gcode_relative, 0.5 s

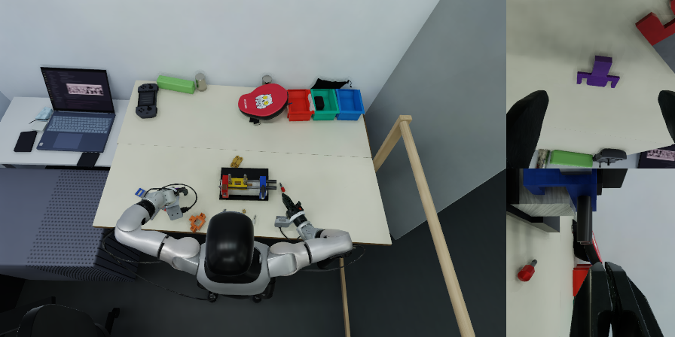R 284 -170 98, 86 51 -4, 4 1 100, 1. L 290 266 53, 42 7 -90, -31 95 -7, 80. Camera -155 -40 1126, 48 0 -88, 3 -100 2

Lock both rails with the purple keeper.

T1 G91 G1 X0.0 Y0.0 Z0.0 A0.0 B0.0 C0.0 S1.6
T2 G91 G1 X-0.4 Y-0.2 Z0.1 A1.6 B0.3 C-3.9 S81.6
